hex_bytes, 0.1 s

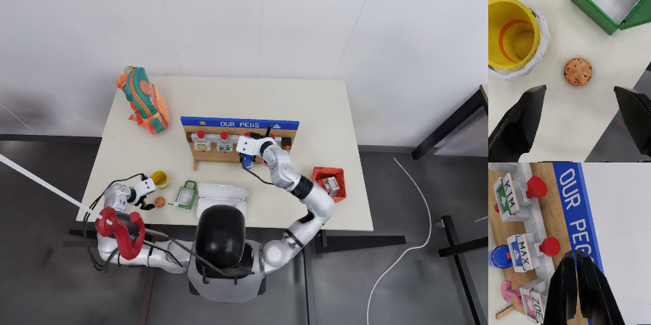R 32 748 489, -42 47 78, 24 -77 60, 0. L -356 995 350, 34 92 21, 46 3 -89, 65. Camera 1069, 1 89 46, 100 -1 0

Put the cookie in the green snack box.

800800800800800800FFF7EA80382D7F47DE7F5331
